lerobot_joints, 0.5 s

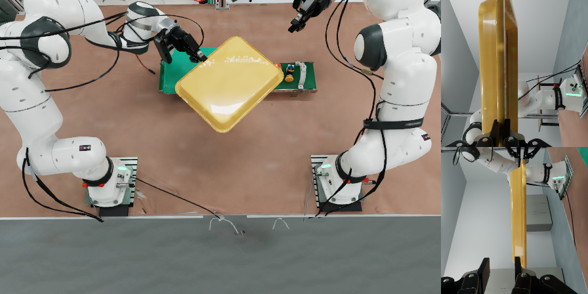R joints 18 38 -22 -82 73 45 -41, 475 -260 382, -72 70 1, -2 -1 -100, 32. L joints 8 36 -35 -104 -65 82 -138, 367 73 343, -72 -68 10, -7 -7 -100, 8. Camera -178 14 1068, 27 0 -96, -1 -100 -1
{"right_j1.pos": 17.6, "right_j2.pos": 38.3, "right_j3.pos": -22.0, "right_j4.pos": -82.5, "right_j5.pos": 72.7, "right_j6.pos": 44.9, "right_j7.pos": -40.8, "right_grip.pos": 36, "left_j1.pos": 7.9, "left_j2.pos": 35.9, "left_j3.pos": -35.4, "left_j4.pos": -103.8, "left_j5.pos": -64.6, "left_j6.pos": 82.2, "left_j7.pos": -138.0, "left_grip.pos": 9}

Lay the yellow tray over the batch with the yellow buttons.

{"right_j1.pos": 25.5, "right_j2.pos": 31.2, "right_j3.pos": -21.1, "right_j4.pos": -96.6, "right_j5.pos": 72.1, "right_j6.pos": 55.4, "right_j7.pos": -45.9, "right_grip.pos": 36, "left_j1.pos": 8.0, "left_j2.pos": 35.3, "left_j3.pos": -35.4, "left_j4.pos": -104.2, "left_j5.pos": -64.7, "left_j6.pos": 82.2, "left_j7.pos": -138.0, "left_grip.pos": 0}
